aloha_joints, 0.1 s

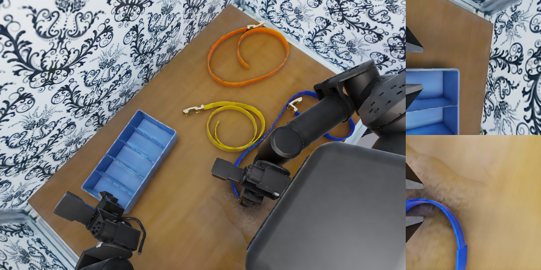R joints -11 -47 66 -137 -114 33 -86, 100 -63 72, -2 14 -99, 30 -94 -14, 35. L joints 6 12 4 -130 56 75 50, 413 240 118, 63 10 -77, 16 -99 0, 41. Camera 176 51 840, 19 -22 -96, -76 -65 0
[0.097, 0.211, 0.074, -2.262, 0.971, 1.302, 0.873, 0.38, -0.185, -0.816, 1.156, -2.383, -1.988, 0.579, -1.493, 0.33]

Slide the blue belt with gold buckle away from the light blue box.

[0.097, 0.211, 0.074, -2.262, 0.971, 1.302, 0.873, 0.38, -0.186, -0.814, 1.158, -2.377, -1.985, 0.580, -1.493, 0.34]
